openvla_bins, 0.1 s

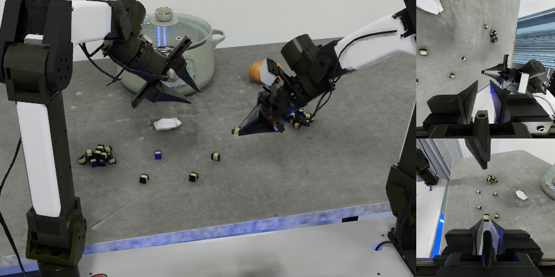R 72 -19 1244, -78 53 33, 3 -49 87, 12. L -32 -85 1204, 72 48 50, 65 -71 -27, 26. Camera 748, 0 -85 -53

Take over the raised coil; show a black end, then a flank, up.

124 122 127 128 120 132 0 131 127 129 128 128 128 75
